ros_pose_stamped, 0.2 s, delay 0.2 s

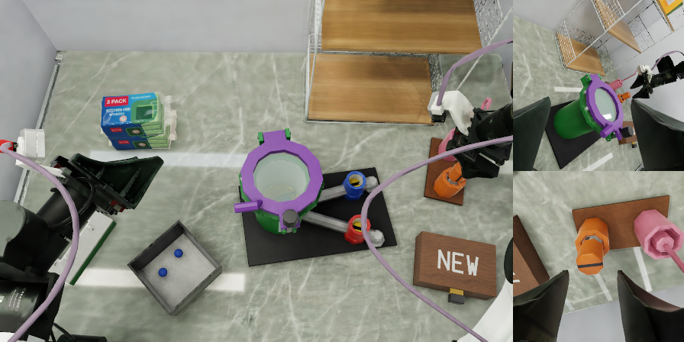R 391 -368 131, 12 31 -94, 93 -37 0, 52. L 282 201 304, 89 -46 -1, -32 -62 72, 85. Camera 6 -4 869, 43 5 -90, 5 -100 -3
right_pose: {position: {x: 0.3915, y: -0.3680, z: 0.1306}, orientation: {x: -0.816, y: -0.554, z: -0.137, w: 0.095}}
right_gripper: {position: 0.0518}
left_pose: {position: {x: 0.2817, y: 0.2008, z: 0.3035}, orientation: {x: 0.701, y: 0.113, z: 0.564, w: 0.422}}
left_gripper: {position: 0.0846}

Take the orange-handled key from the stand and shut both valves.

right_pose: {position: {x: 0.3861, y: -0.3657, z: 0.1314}, orientation: {x: -0.814, y: -0.556, z: -0.131, w: 0.104}}
